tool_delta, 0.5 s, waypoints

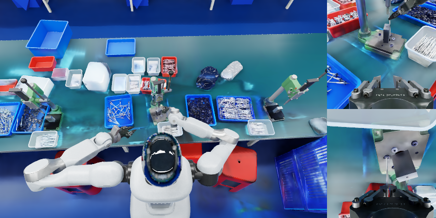R 31 1292 703, -26 71 66, -96 -11 -26, 6. L -188 1270 508, 51 67 54, 73 0 -69, 27. Camera 1407, 2 88 47, 100 -2 0

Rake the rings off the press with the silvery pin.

R475465510495499495494 L500500500500500500501
